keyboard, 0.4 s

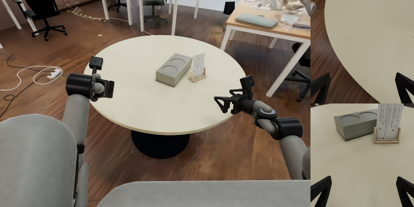R 301 447 482, -47 31 83, 87 1 49, 89. L -235 422 499, -14 65 74, 98 20 2, 89. Base. Camera 558, 1 72 69, 100 -1 0

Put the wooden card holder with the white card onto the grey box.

L> x1 B 19 -2 0.6
